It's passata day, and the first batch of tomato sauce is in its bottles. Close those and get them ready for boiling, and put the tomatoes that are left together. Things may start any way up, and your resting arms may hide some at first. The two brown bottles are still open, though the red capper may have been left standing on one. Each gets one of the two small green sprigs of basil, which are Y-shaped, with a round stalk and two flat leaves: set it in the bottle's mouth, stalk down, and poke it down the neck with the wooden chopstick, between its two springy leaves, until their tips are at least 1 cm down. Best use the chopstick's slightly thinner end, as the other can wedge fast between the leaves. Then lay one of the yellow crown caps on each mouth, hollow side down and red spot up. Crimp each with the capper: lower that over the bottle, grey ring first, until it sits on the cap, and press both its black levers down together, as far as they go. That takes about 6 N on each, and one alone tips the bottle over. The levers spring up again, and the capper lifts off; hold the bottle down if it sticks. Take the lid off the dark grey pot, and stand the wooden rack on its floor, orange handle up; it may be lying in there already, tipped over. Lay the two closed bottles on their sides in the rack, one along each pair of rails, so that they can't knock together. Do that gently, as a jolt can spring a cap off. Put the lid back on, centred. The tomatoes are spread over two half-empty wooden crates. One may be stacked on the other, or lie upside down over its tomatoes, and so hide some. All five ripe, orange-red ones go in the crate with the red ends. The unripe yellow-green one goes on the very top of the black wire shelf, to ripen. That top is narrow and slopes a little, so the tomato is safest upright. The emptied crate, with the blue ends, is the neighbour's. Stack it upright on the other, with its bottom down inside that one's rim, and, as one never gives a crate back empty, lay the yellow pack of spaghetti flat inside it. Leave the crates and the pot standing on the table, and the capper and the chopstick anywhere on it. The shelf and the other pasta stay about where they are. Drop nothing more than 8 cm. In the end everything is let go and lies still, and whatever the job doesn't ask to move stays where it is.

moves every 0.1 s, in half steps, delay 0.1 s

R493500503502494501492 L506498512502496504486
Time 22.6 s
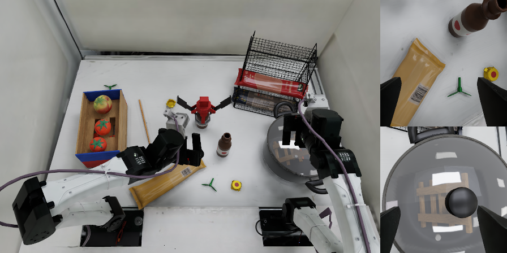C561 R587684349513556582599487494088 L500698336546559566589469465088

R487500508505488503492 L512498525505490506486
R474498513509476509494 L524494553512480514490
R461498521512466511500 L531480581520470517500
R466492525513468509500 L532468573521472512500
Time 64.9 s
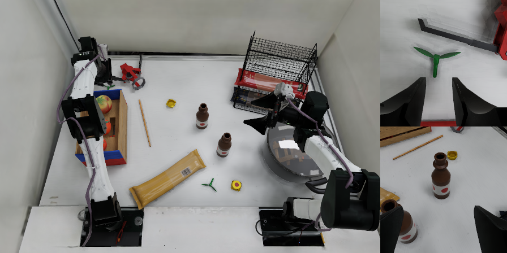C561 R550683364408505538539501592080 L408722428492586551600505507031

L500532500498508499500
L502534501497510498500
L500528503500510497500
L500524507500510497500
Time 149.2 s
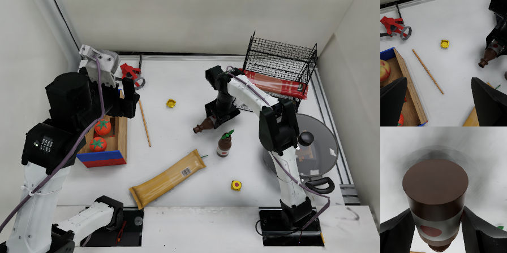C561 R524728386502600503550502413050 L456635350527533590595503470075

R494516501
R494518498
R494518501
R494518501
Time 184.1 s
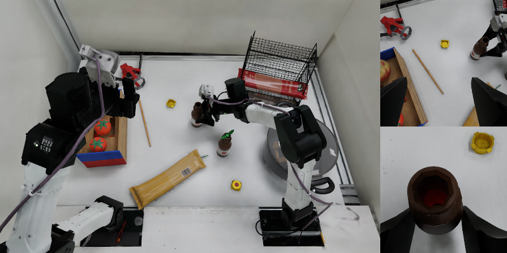C561 R507718381408537513513499599065 L456635350527533590595503470075

hold
R503504500
R503504500
R503504500
R512500501
R520494502500504497500
R533486499
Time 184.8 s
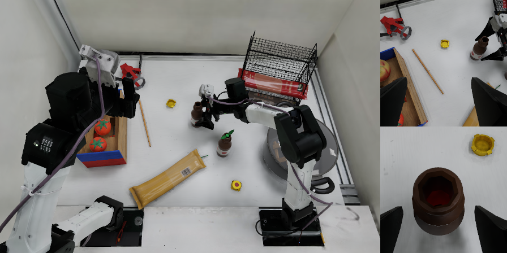C561 R507718381408536513513499599082 L456635350527533590595503470075

R541476494
R540472489
R533466484
R520472485
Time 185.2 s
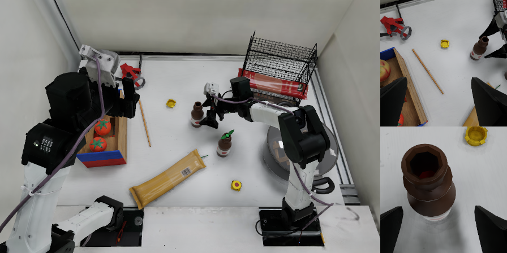C561 R512717383408537515516499599082 L456635350527533590595503470075

R513482482
R509490484
R508492486
R508490489
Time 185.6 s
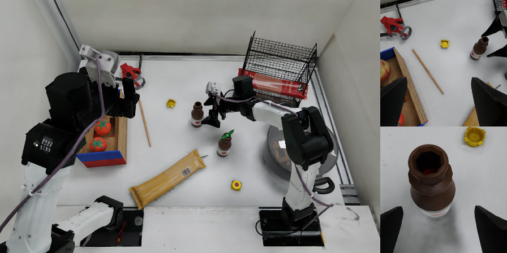C561 R513715382408537515515499599082 L456635350527533590595503470075

R508490489
R508490489
R508490489
R507488490
R507488490
R506488492
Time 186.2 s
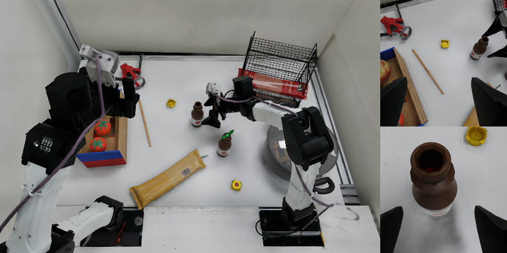C561 R513715382408537514515499599082 L456635350527533590595503470075

R505490493
R505492493
R505492493
R505492493
R505492493
R505492493
R504494498
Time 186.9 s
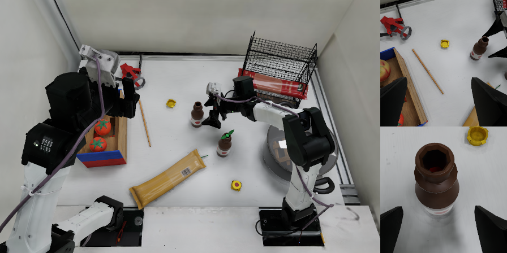C561 R513715381408537514515499599082 L456635350527533590595503470075

hold
hold
hold
hold
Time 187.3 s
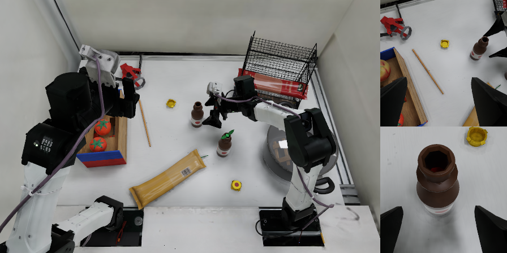C561 R514714381408537514515499599082 L456635350527533590595503470075

hold
L500518507496496499460
L498534513488492499460
L496562527480486501467
L495578535473482501494
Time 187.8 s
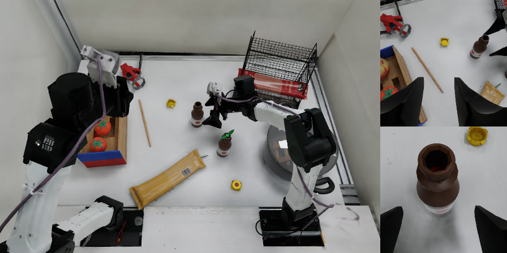C561 R514714381408537514515499599082 L456637351527535590596502471035

L492584536471480499500
L491590540468478500500
L490592539468478500500
L489588536471478499500
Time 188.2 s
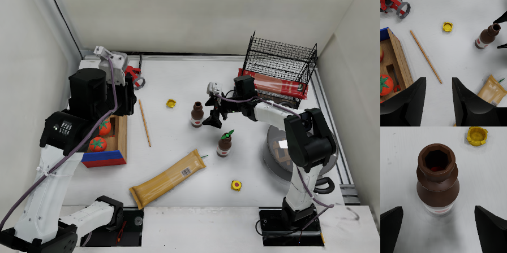C561 R514714381408537514515499599082 L456650356520549585597500478031

L488586535471478499500
L488588535471476499500
L490588539471476499500
L490590539471476499500
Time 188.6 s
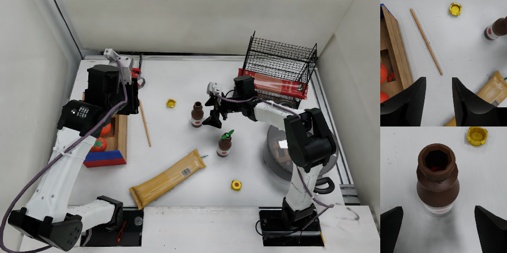C561 R514714381408537514515499599082 L456661361513561578599497485031

L490588539471476499500
L488586538473476501500
L489588536473476501500
L489590536472476502500
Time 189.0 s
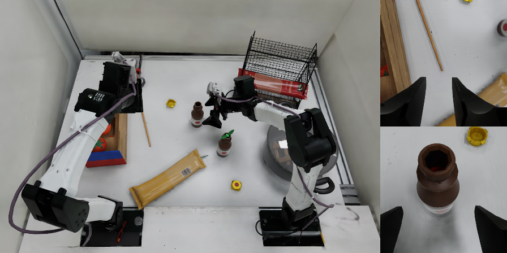C561 R514714381408537514515499599082 L455676367505574567600496497031

L488588535472476502500
L488590535470476501500
L488586535473476501500
L489576536473478501500
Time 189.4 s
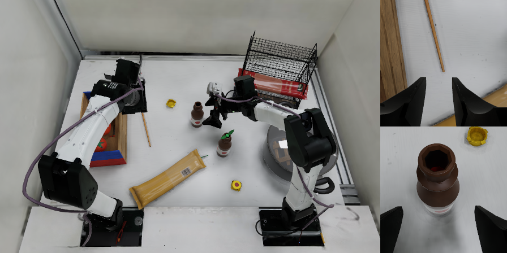C561 R514714381408537514515499599082 L455692372498585553600498507031

L492570539476478500500
L493568541476478500500
L491570533474478502500
L491546520480482501500
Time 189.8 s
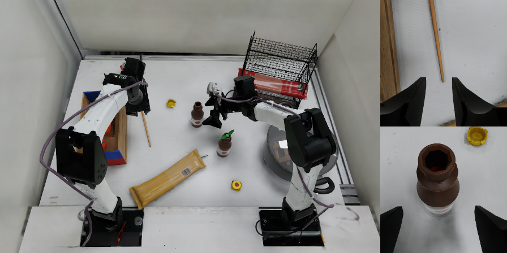C561 R514714381408537514515499599082 L454703378494591541599499515031

L492540511484486501500
L492532504487488501500
L493534507487490501500
L493538507487490501500
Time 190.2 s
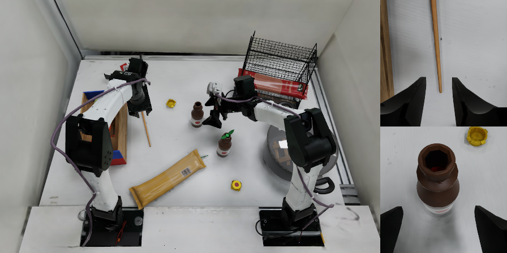C561 R514714381408537514515499599082 L454712382491594532598501522031

L493532507489492502500
L495520507493492500500
L497512508497494500500
L495510507
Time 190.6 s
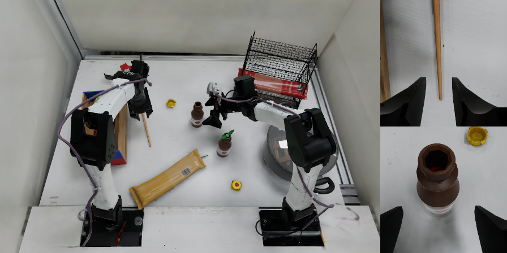C561 R514714381408537514515499599082 L453718383490596527597503525031

L495512507
L495518504
L494522501
L493520495494498501500
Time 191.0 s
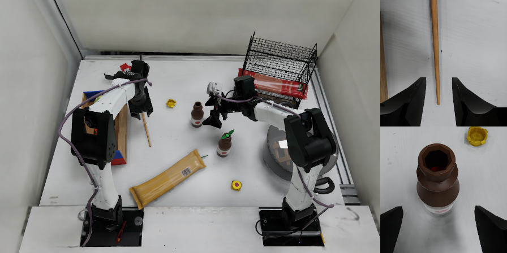C561 R514714381408537514515499599082 L454719385490595528597502525031

L493518493492498501500
L494516488492498501500
L494514488492498501500
L494508488494498501500
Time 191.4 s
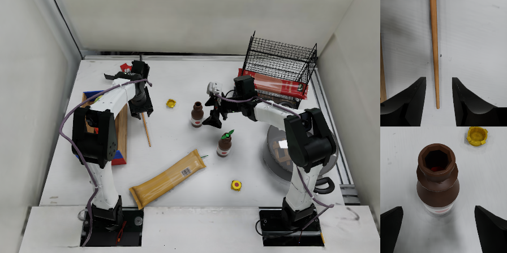C561 R514714381408537514515499599082 L454721386490595528597502526031

L494508488494498501500
L494508488494498501500
L494508488494498501500
L495508487494498501500
L495508487494498501500
L495508487494498501500
L494506488494498501500
L495506489494498501500
L495506489
L498504489
L498506489
L498506489
L498506489
L498506489
L498506489
L498504489
L497504490
L499504492
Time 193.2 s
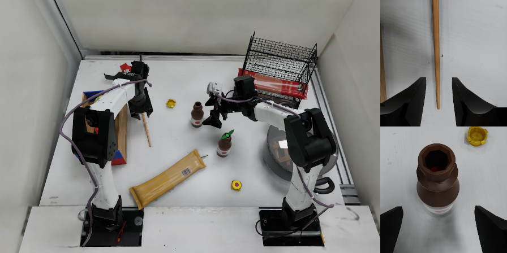C561 R514714381408537514515499599082 L453721385490596527596502527031

L497504493
L497504493
L499504494
L499502494
L498502496
L498502496
L498508496
L497514498
L497518498
L498522503
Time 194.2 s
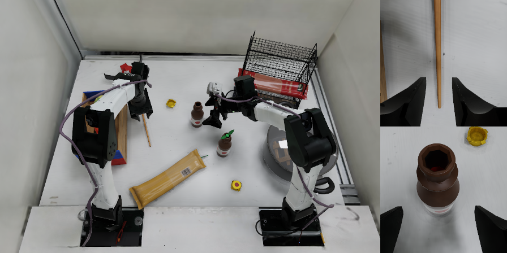C561 R514714381408537514515499599082 L453722384490596526596503527031

L498518506
L499518509
L498518510
L498520510
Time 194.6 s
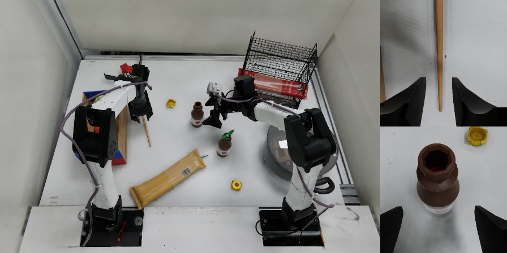C561 R514714381408537514515499599082 L453725384489596525596504527031

L498522510
L499522512
L499520512
L499520512
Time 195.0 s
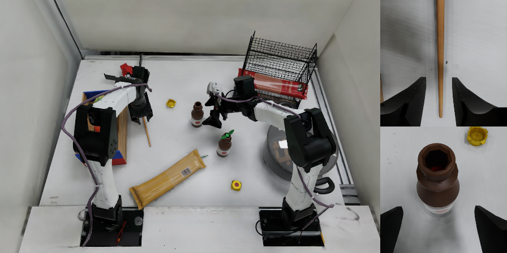C561 R514714381408537514515499599082 L452727384489596524596504527031

L498520510
L498520510
L499522512
L500516510
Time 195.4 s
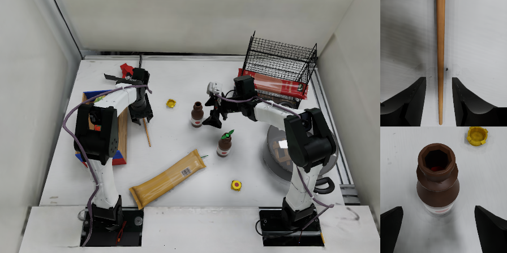C561 R514714381408537514515499599082 L452730384489596524596504527031

L501516508
L500516507
L500514507
L500516507
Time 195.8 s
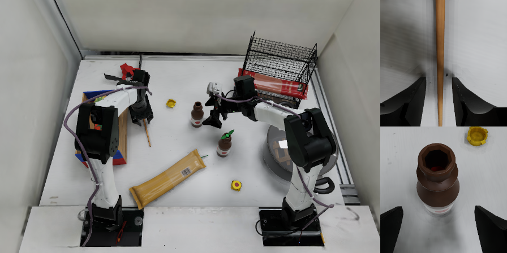C561 R514714381408537514515499599082 L452732385489596525596504527031

L500516507
L500512507
L500500500500500500500
hold
L500498500
L500496500
L500494500
L500492500
L498492499
L498492499500500500469
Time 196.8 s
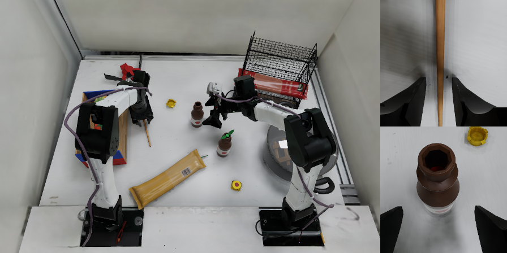C561 R514714381408537514515499599082 L452733385489596525596504527031

L500492500500500500469
L498492499500500500481
L498492499500500500495
L498492499500500500495
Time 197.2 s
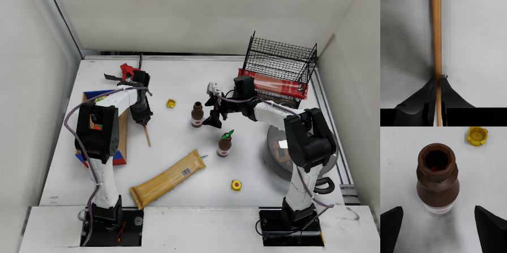C561 R514714381408537514515499599082 L452733385490596524596503528006

L499492502500500500495
L498480499
L498466499
L501438498
L504410498502502501495
L507402505
